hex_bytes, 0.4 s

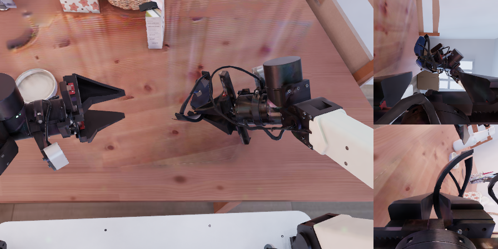R 75 580 274, -81 55 19, -41 -77 49, 8. L -80 513 251, 96 10 27, 10 -99 2, 86. Camera 725, 8 92 39, 100 -8 0

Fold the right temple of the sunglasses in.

72670C77DA1D656A4FFFF8028007FE8058017F9001
